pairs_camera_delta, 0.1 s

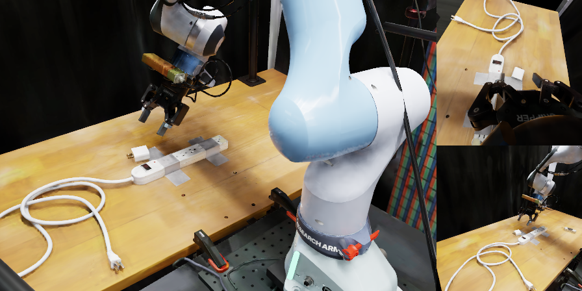R -180 -49 1203, -51 86 7, -70 -46 54, 75. Camera 726, 0 -83 -56

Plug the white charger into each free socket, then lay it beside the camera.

position x=-2 y=+4 z=+11 rotation rx=-5.4 ry=+9.9 rz=+9.5 grip=-1
